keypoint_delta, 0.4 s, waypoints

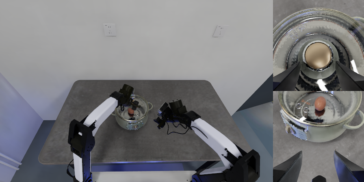R 141 688 443, -54 73 42, 62 0 78, 45. L -24 699 556, 24 83 50, 90 1 -44, 54. Camera 884, 2 72 70, 100 -2 0

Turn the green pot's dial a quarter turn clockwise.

R500500500503500504497500497 L537531332445435605474429554
